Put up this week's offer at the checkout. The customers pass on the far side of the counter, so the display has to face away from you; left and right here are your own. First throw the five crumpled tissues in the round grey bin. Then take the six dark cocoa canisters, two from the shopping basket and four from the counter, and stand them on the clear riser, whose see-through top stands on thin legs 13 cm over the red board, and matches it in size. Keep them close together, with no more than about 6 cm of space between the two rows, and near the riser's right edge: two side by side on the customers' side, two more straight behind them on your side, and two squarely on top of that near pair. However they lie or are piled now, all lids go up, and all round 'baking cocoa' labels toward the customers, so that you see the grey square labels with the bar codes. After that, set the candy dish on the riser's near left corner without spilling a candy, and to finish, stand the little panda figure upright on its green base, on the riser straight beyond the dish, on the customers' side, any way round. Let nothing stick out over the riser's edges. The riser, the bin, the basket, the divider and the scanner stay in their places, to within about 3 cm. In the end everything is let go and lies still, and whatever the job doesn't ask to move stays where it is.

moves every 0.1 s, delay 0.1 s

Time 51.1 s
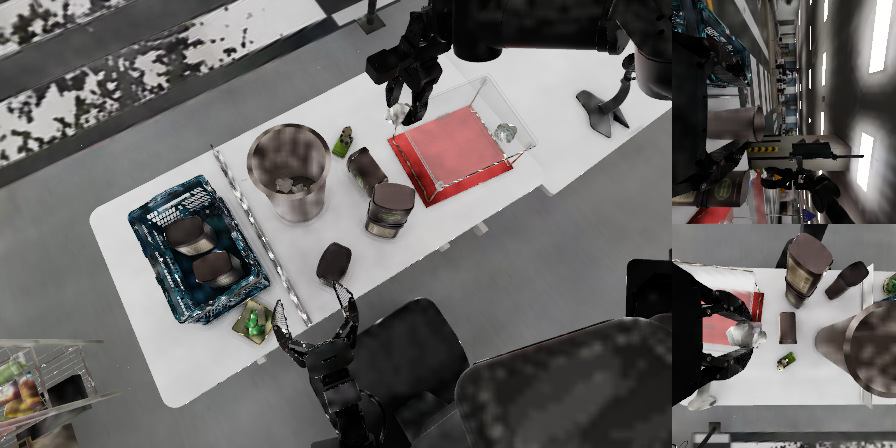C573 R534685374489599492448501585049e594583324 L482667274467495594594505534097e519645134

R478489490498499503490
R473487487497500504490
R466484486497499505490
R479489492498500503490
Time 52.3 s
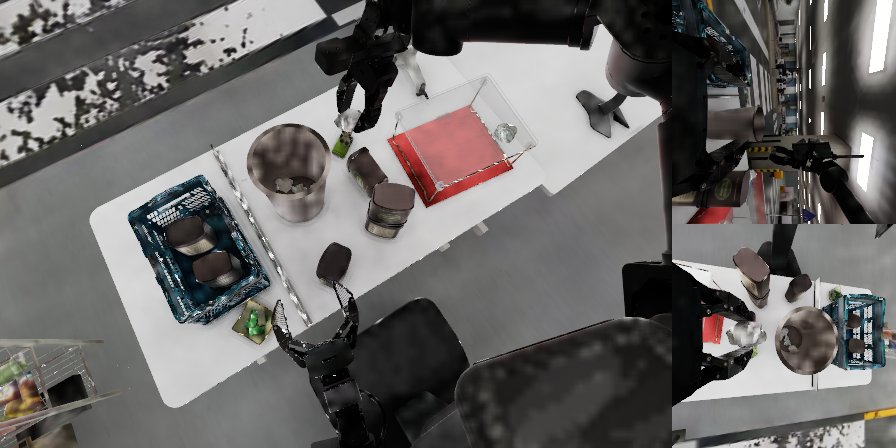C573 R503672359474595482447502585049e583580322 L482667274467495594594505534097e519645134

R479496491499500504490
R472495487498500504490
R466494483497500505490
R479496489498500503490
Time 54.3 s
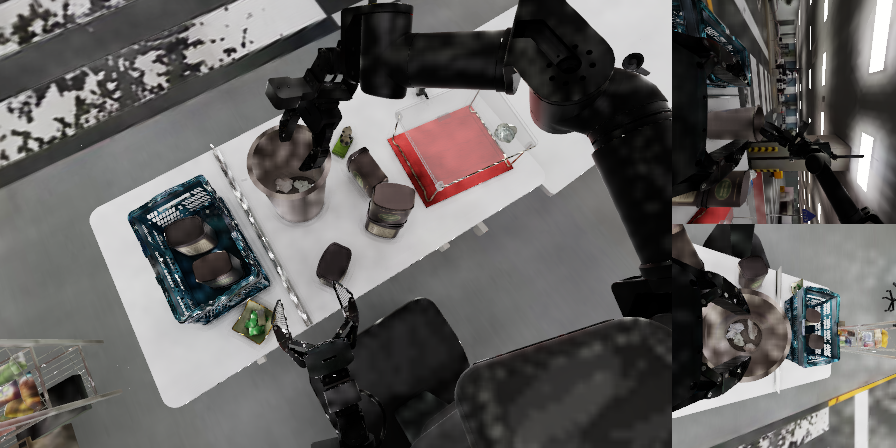C573 R473683344455585473448500586076e569595319 L482667274467495594594505534097e519645134

R499507499
R499504500e502507500
Re502505501
hold
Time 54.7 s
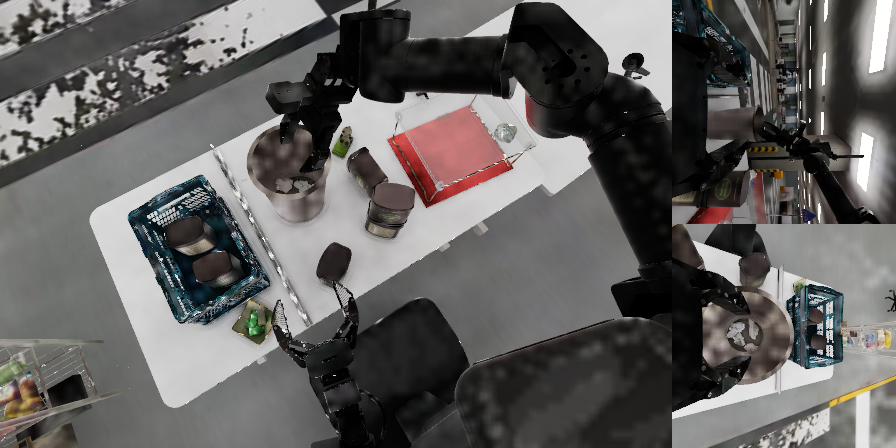C573 R473685344456585473448500585076e568597319 L482667274467495594594505534097e519645134

hold
hold
R500491500
R500483499
R513474503501498499500
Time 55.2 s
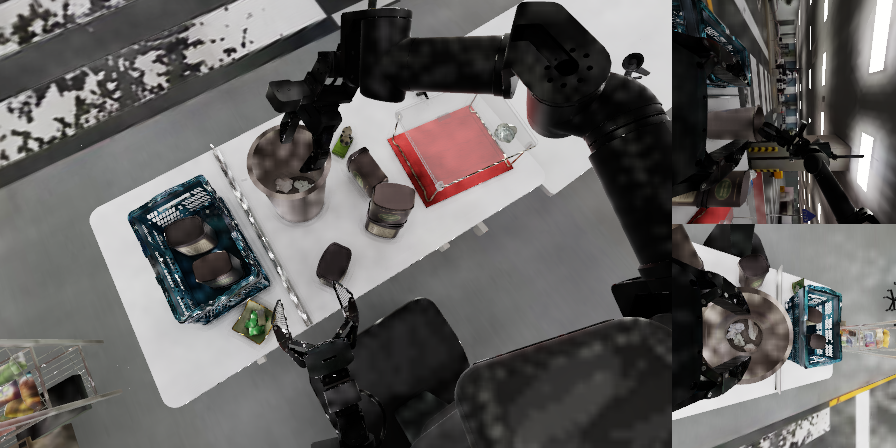C573 R473683344455585473449500586076e571595320 L482667274467495594594505534097e519645134

R527470507502497498500
R535481512503497497500
R535494509503497496500
R536501507502497496500
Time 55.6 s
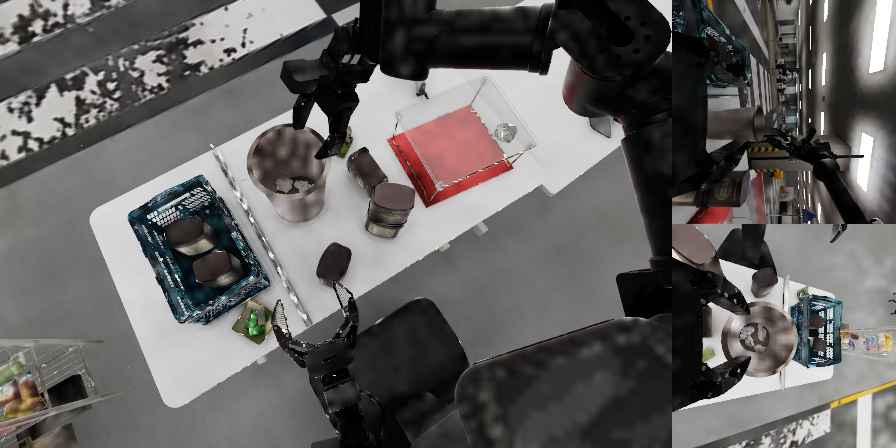C573 R484675347459587474446500584076e578588322 L482667274467495594594505534097e519645134

R522500504501498498500
R522500505501498498500
R529501505502497497500
R536502510502498496500
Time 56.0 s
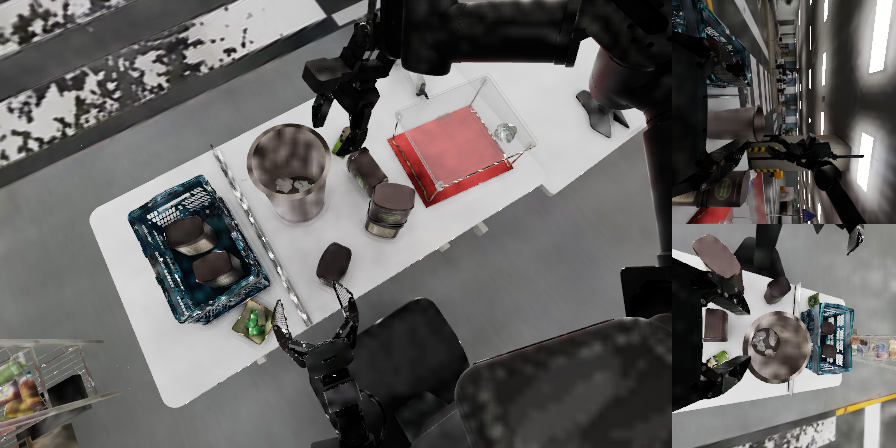C573 R497676350464590474443500582076e586586323 L482667274467495594594505534097e519645134

R521501505501498498500
R521501505502498498500
R530501506502498497500
R536501508502498497500
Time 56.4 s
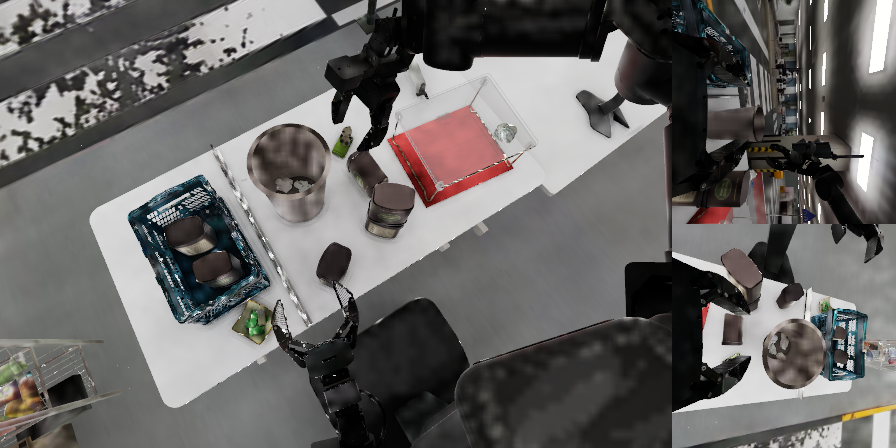C573 R508677353468592476441501581076e593584324 L482667274467495594594505534097e519645134

R522500505
R522500504501499498500
R529500506502498498500
R536501508502499497500
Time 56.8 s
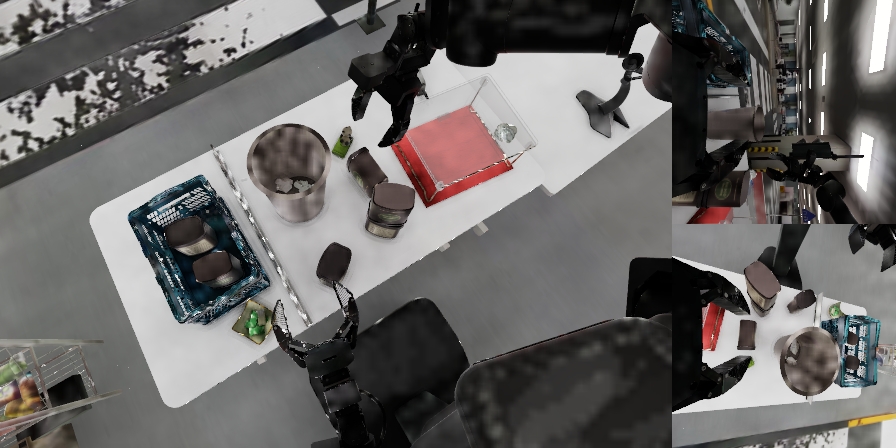C573 R518677355471593477439501579076e599583323 L482667274467495594594505534097e519645134

R522500504
R521500504501499499500
R529500506502498498500
R537502508502499497500
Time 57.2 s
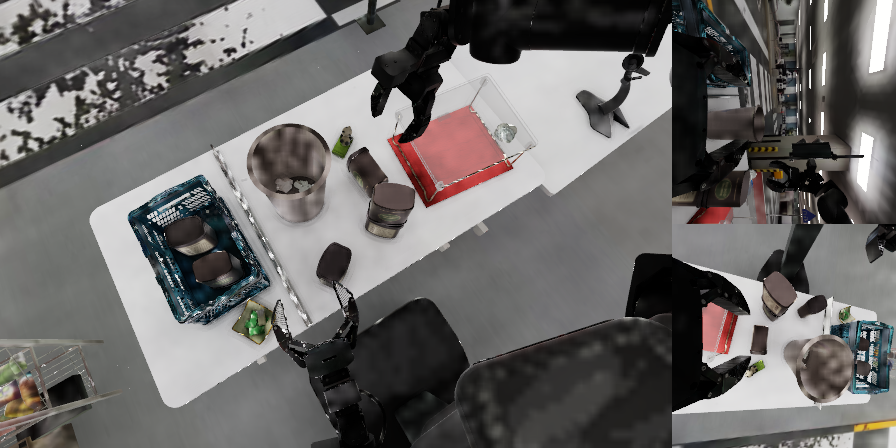C573 R529677358474594478438501579076e606582323 L482667274467495594594505534097e519645134

R521500504
R521501504501499498506
R529502505502498498506
R536503507502499498505
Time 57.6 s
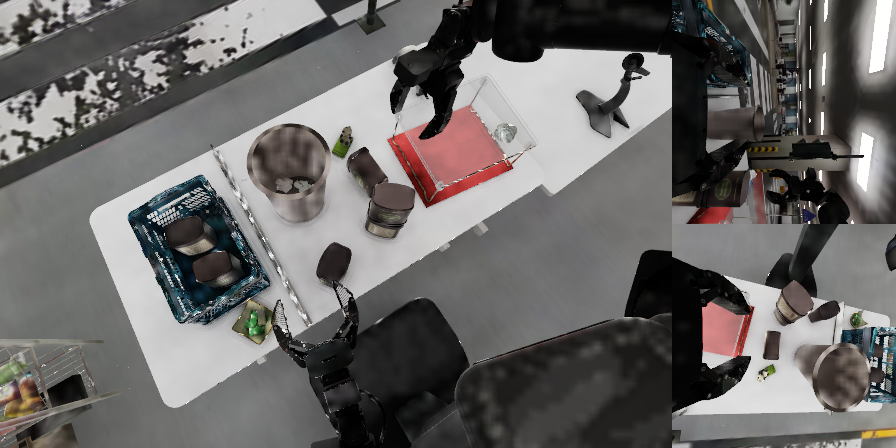C573 R540678360478595480437501578078e613581321 L482667274467495594594505534097e519645134

R522502504
R521502504501500498500
R529502505502499497500
R536504507502499497500
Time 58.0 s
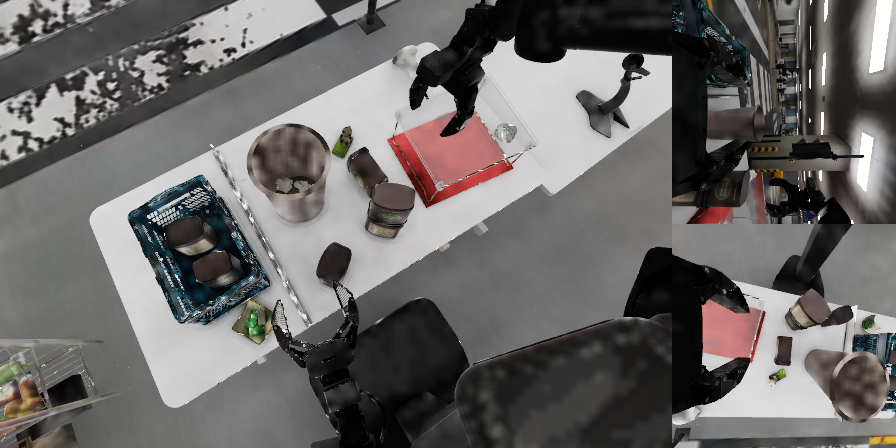C573 R554679363481597483436502577081e620582319 L482667274467495594594505534097e519645134

R521502503
R521502504501500499500
R529502506502499498500
R536504507503499497500
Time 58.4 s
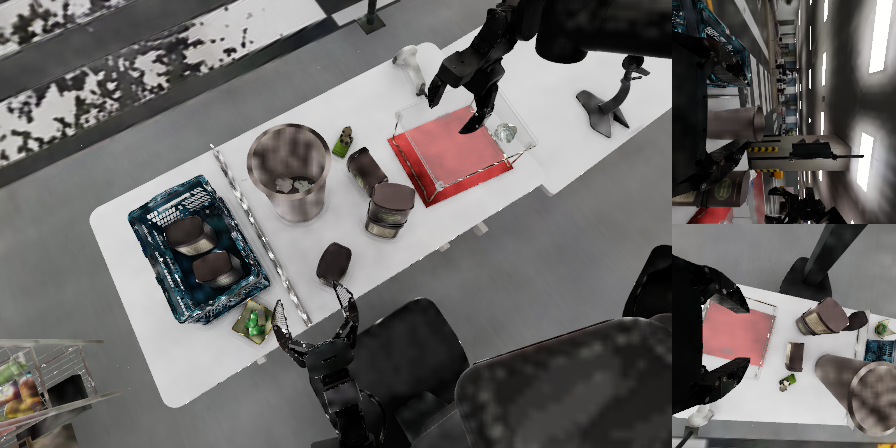C573 R565681365484598484436502577081e626582317 L482667274467495594594505534097e519645134

R521502504
R520501502502500498500
R529502504503499497500
R536503506503499497500
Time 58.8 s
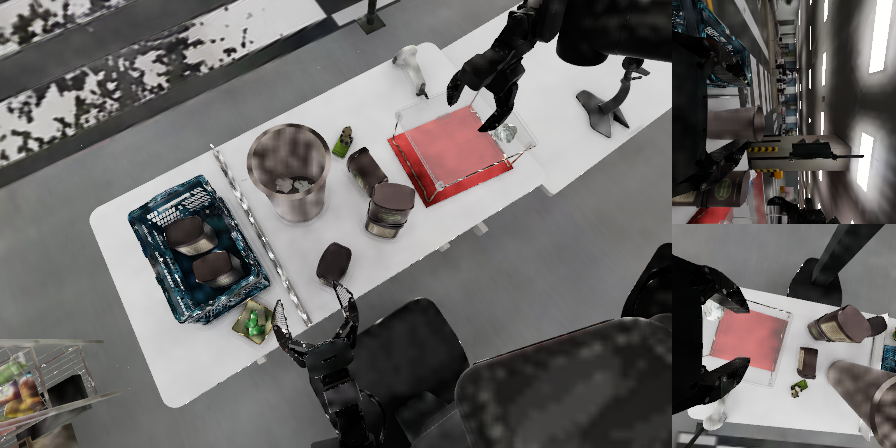C573 R574682367488598488435501576081e632583315 L482667274467495594594505534097e519645134

R521501503
R521500504502500498500
R530500506503499497500
R535502505504499496500
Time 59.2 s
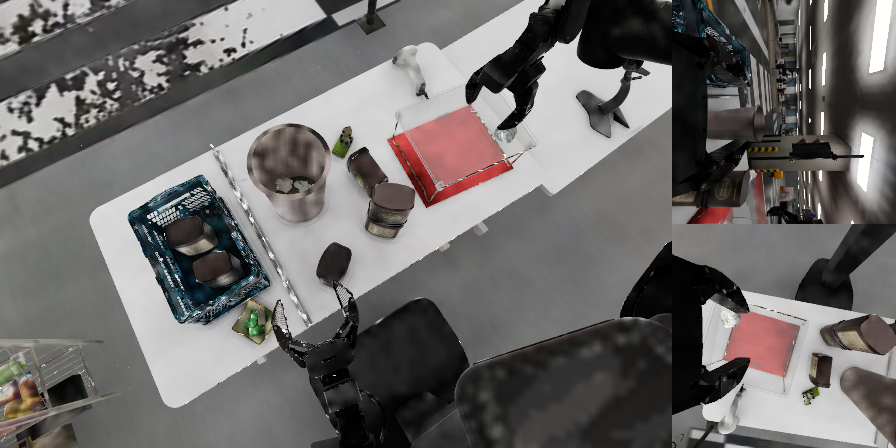C573 R588683369492599492434501575081e638585311 L482667274467495594594505534097e519645134

R521501504503499498500
R519503503502499498500
R526505505503499497500
R528507504503500497500
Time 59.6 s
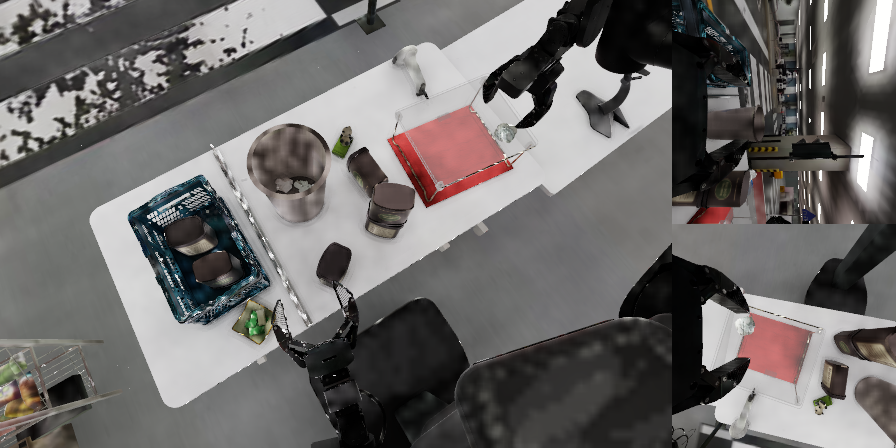C573 R598684371497600496433501574081e643587308 L482667274467495594594505534097e519645134

R522505503503499498500
R511502502
R505506501
R503510502501500499500
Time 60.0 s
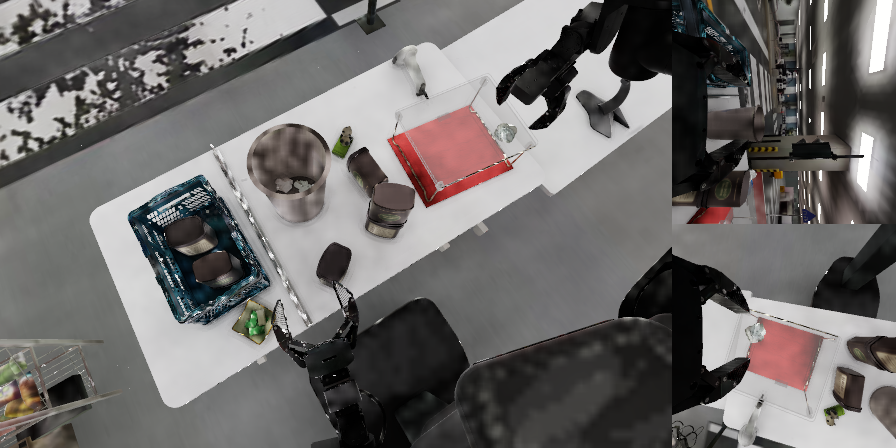C573 R604686372499600499432500574081e646589305 L482667274467495594594505534097e519645134

R505512500
R504509500
R503508500
R503507500
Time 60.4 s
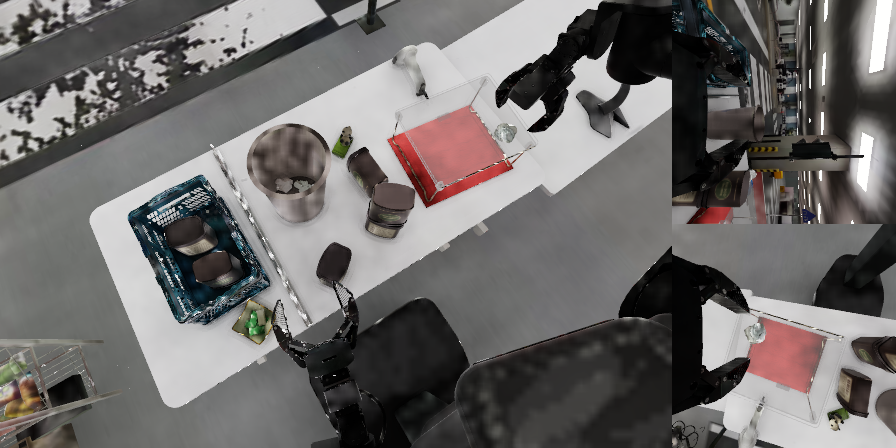C573 R605690372499600499433500574081e645590306 L482667274467495594594505534097e519645134

R503508500
R503508500501500499500
R502505500
R500502499
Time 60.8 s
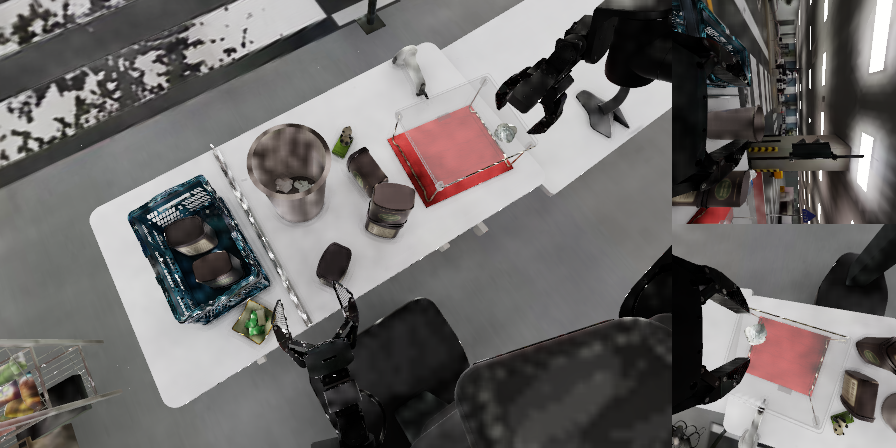C573 R607693373500600500433500574081e645590307 L482667274467495594594505534097e519645134

hold
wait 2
R501512499500497500507
R502524499500494500507
R505530498499495499505
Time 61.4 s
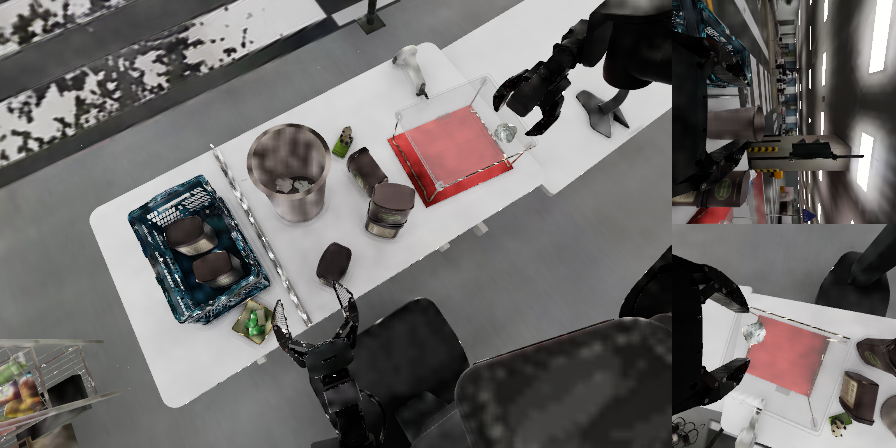C573 R606696373499600501430499572084e644590307 L482667274467495594594505534097e519645134

R505529498
R504518498
R503511499
R500510501
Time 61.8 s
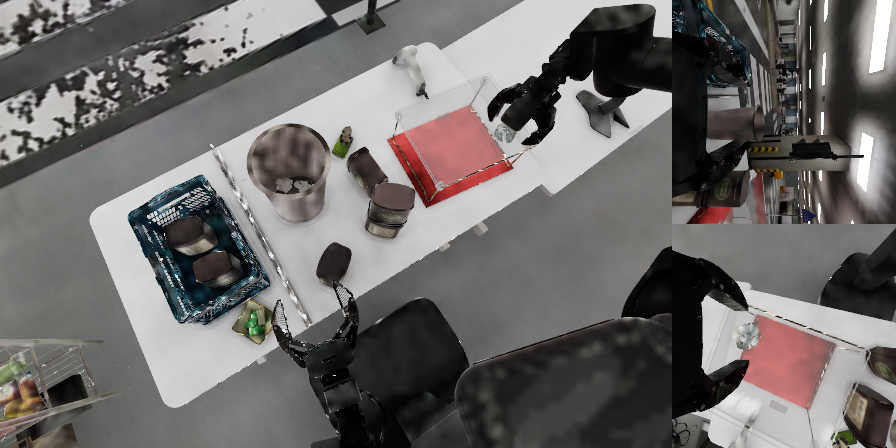C573 R607705372500600500428500570088e639591311 L482667274467495594594505534097e519645134

R500507500500500500460
R500502500500500500460
R499500501500500500460
R499500501500500500460
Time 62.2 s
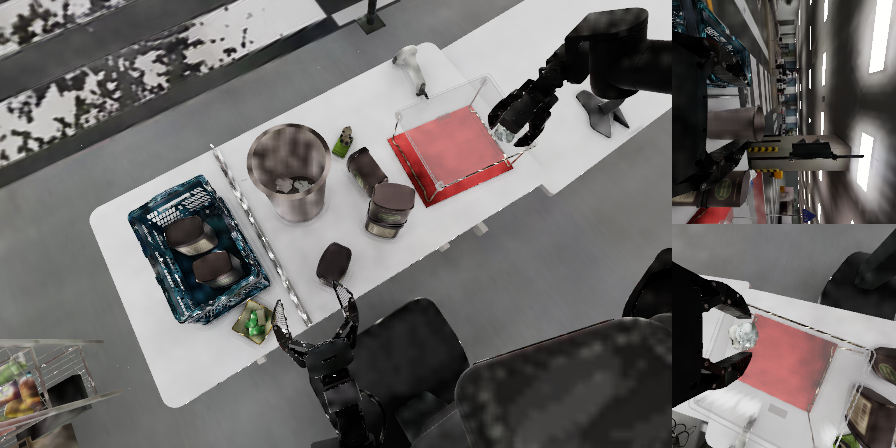C573 R608707372501600500428501570050e638592312 L482667274467495594594505534097e519645134

R499499501500500500460
R500499501500500501460
R500499501500500501462
R500500501501500500462
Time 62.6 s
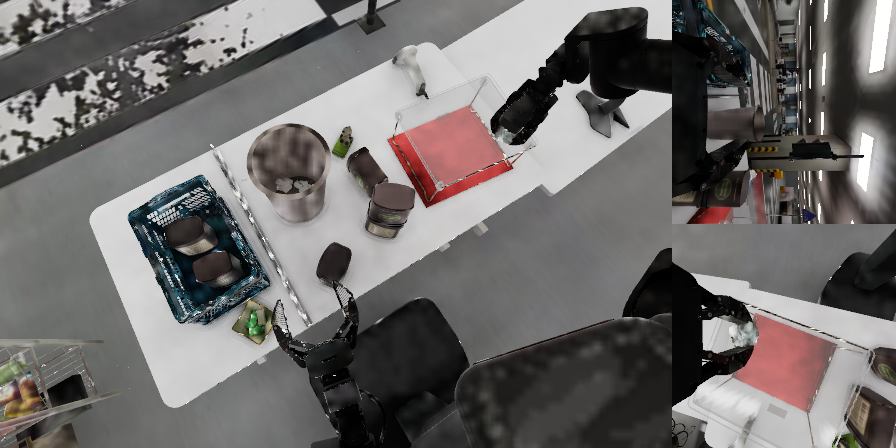C573 R607707372500600500428500569039e638592312 L482667274467495594594505534097e519645134

R500500500501500500462
R499493500
R499486501
R498478502
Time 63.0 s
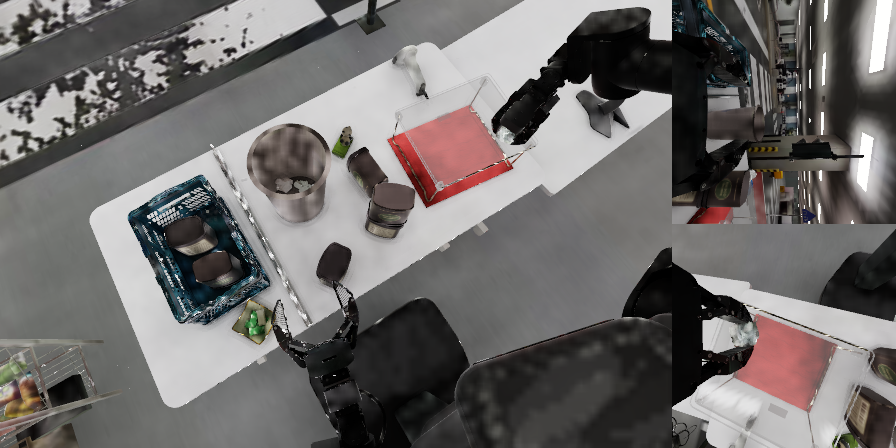C573 R608706372500600500428500569039e639591311 L482667274467495594594505534097e519645134

R499474501
R498483502
R497494502
hold
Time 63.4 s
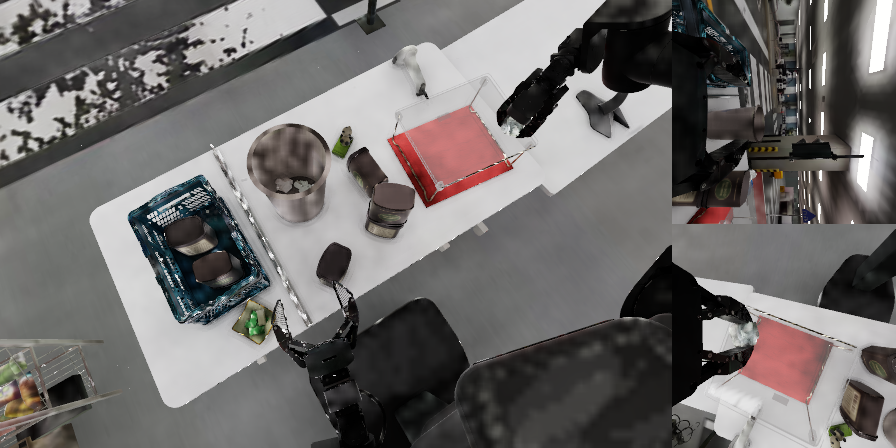C573 R608699372500600500428500569039e642590308 L482667274467495594594505534097e519645134

hold
R485495498498500501490
R471491496497501503490
R472492496
R474493495498501502490
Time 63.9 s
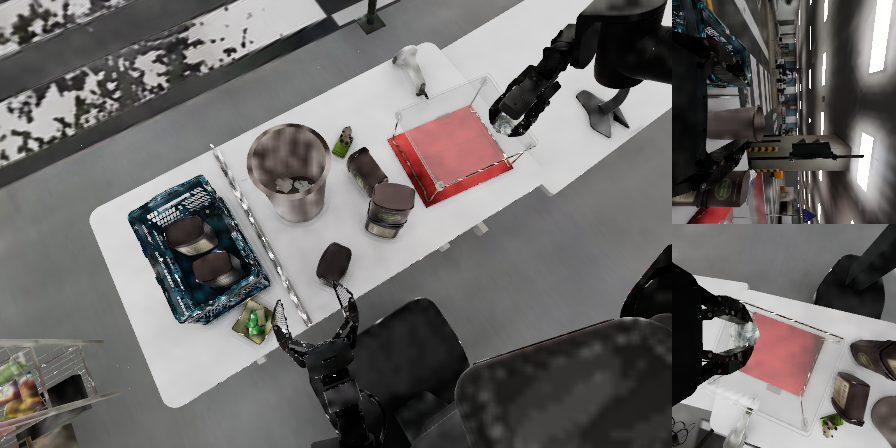C573 R599696371497600498429500570039e640589310 L482667274467495594594505534097e519645134

R469491494497501503490
R465490494497501503490
R476494495
R476494495498500501490
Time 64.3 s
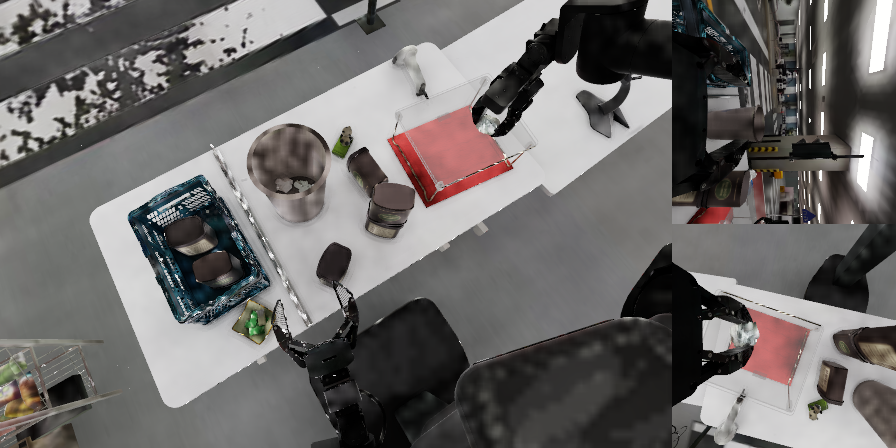C573 R587692369494600495430499572039e636587313 L482667274467495594594505534097e519645134

R470493494497501502490
R464490493497501503490
R477494495
R477494495498500502490
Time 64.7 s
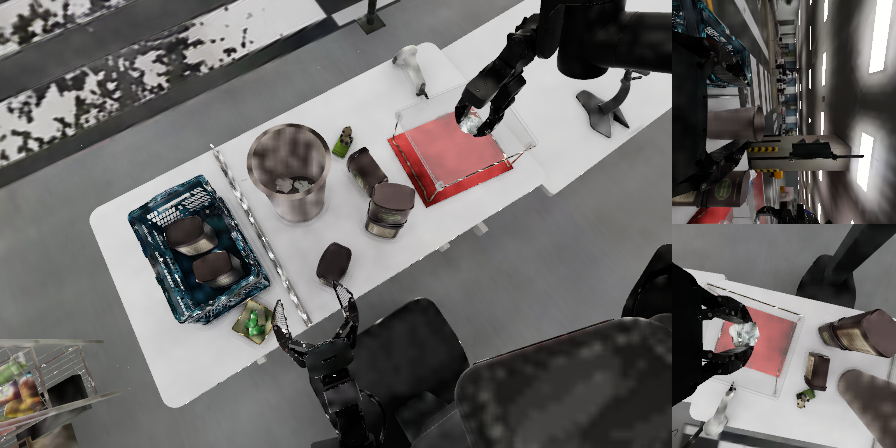C573 R576689367490599491431500573039e631585315 L482667274467495594594505534097e519645134

R471493493497501503490
R465490494498501503490
R476494496
R475494495498501502490
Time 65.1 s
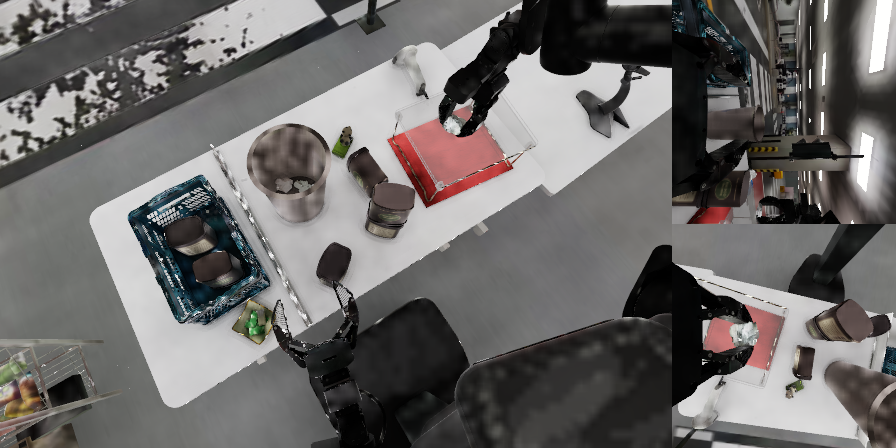C573 R564686365487598489432499574039e626583317 L482667274467495594594505534097e519645134

R470493493497502503490
R465490494498502503490
R477493497
R476494495499501502490
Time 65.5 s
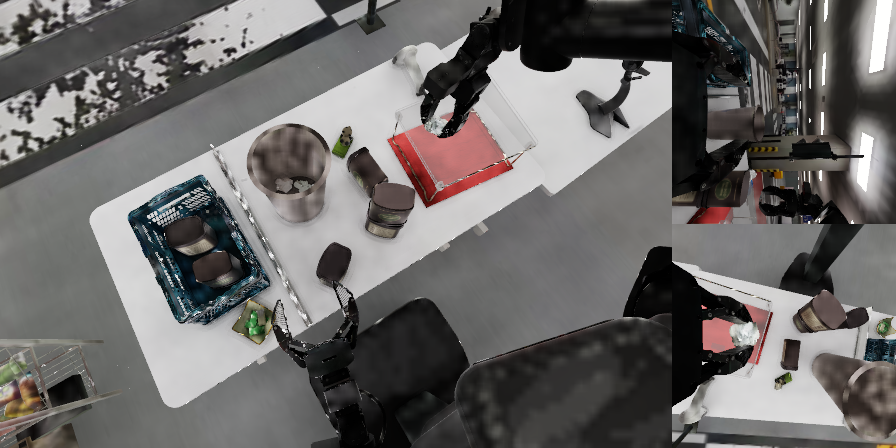C573 R553682363483598486435499576039e620582319 L482667274467495594594505534097e519645134

R470493493497502503490
R464490492497501503490
R477494497
R477494496499501502490
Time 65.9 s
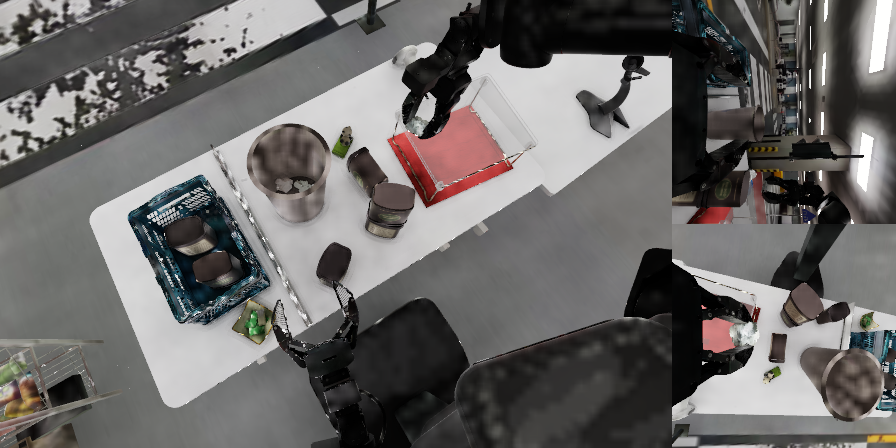C573 R542680360480596483436500577039e615581321 L482667274467495594594505534097e519645134

R471493494498503502490
R464490493499502503490
R476493496
R477494496499501502490
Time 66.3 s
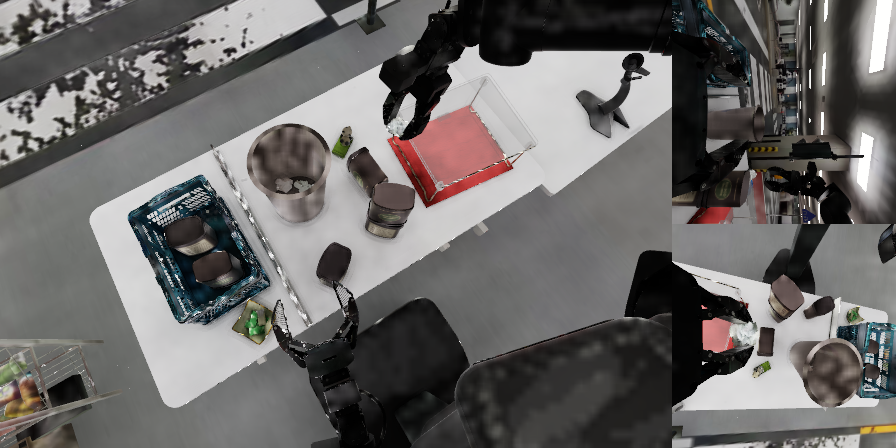C573 R531676358476595482438499578038e608580322 L482667274467495594594505534097e519645134

R471493494498502502490
R465490492498502503490
R476493496
R476494496499502502490
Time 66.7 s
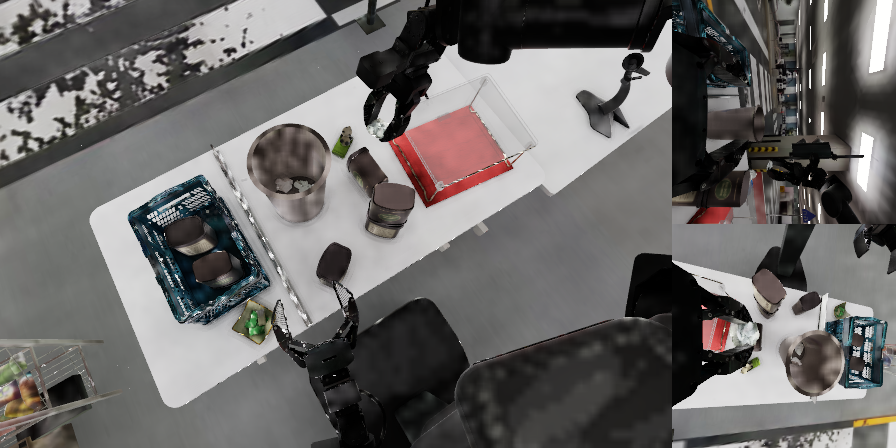C573 R518673355473594480440499580038e601579323 L482667274467495594594505534097e519645134

R470494494499502502490
R464492492499501503490
R476494495
R477496495499502502490
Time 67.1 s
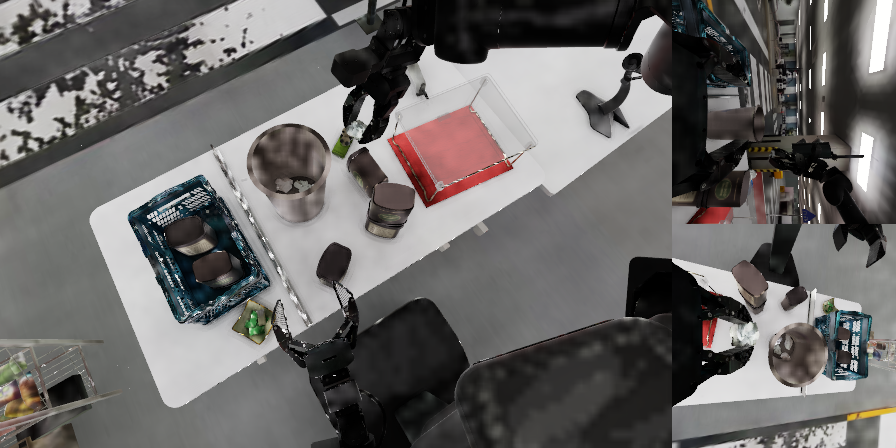C573 R508670352470593479441499581038e594579323 L482667274467495594594505534097e519645134

R470496494498504503490
R463495491498503503490
R475496495
R475500494498503503490
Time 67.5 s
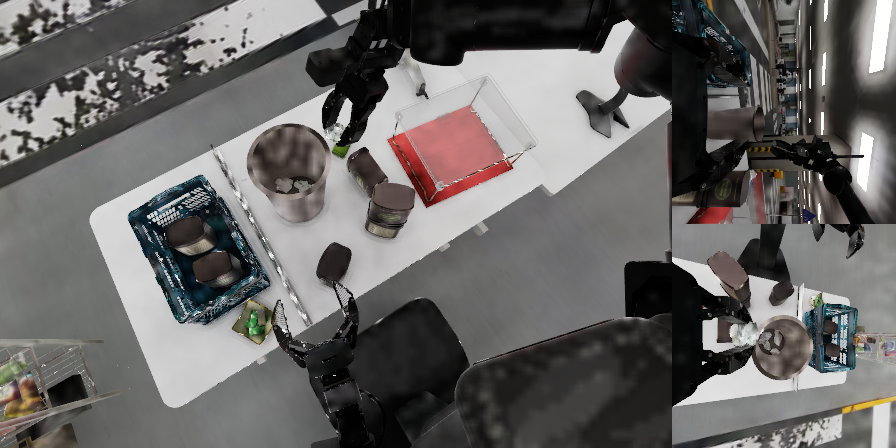C573 R496668349466591478444499583038e587580323 L482667274467495594594505534097e519645134

R470503494497505504490
R465504490497504504490
R476502494498503503490
R480511495498504503490
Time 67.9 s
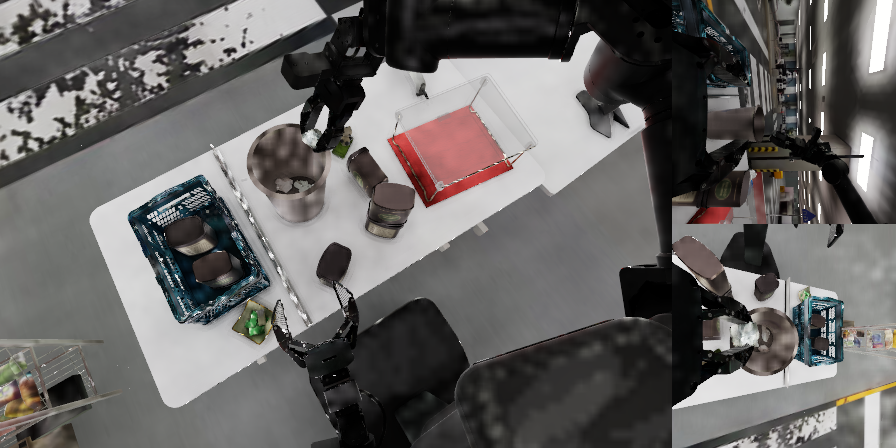C573 R484669346460589477449499586038e580583322 L482667274467495594594505534097e519645134

R477518496497505504490
R477521492497504504490
R482516495498504503490
R490515497498502502539
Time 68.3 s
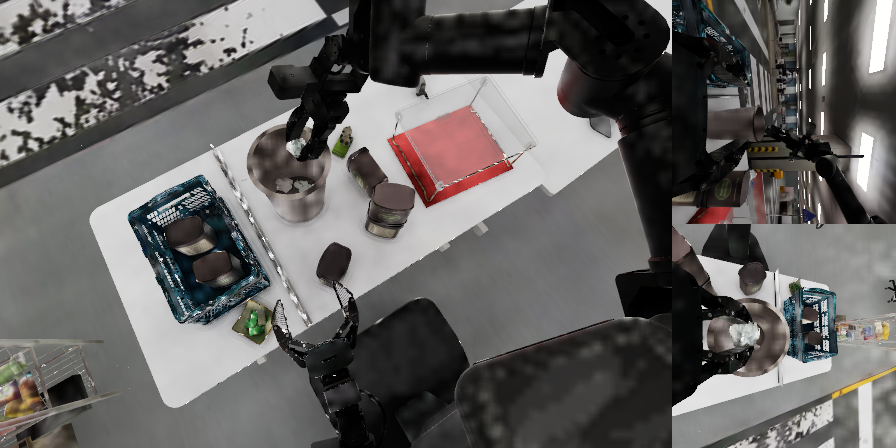C573 R476675344454586477454499589038e575588321 L482667274467495594594505534097e519645134

R495515499499501501539
R499514501500501500535
R499511500500501500517
R499509501500501500505
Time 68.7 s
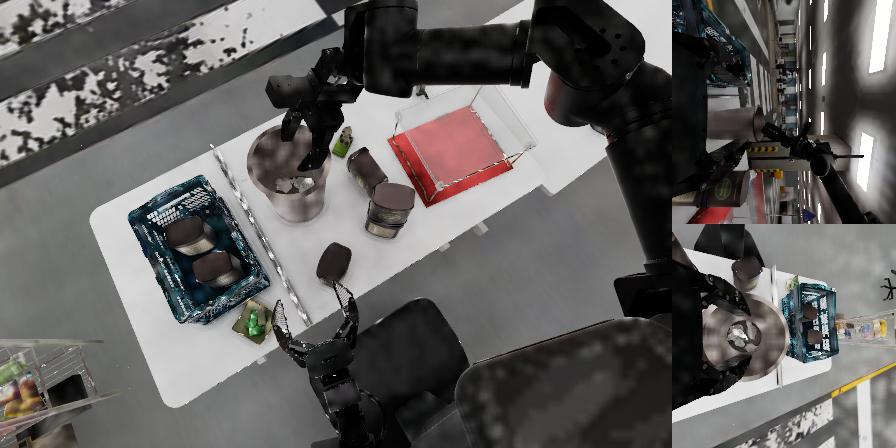C573 R473681343453585477456500590075e573593321 L482667274467495594594505534097e519645134

R499509501
R499508500
R499509500
R499508501
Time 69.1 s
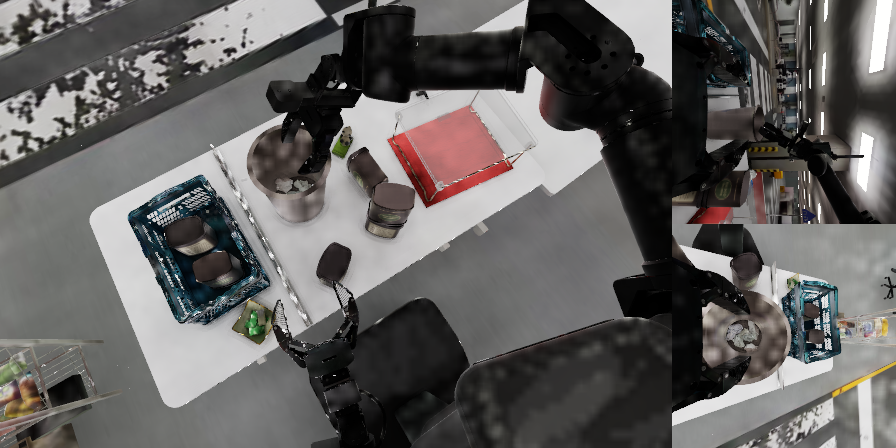C573 R473684343453585477456500590076e572594321 L482667274467495594594505534097e519645134

R500505501
R501502501
hold
hold
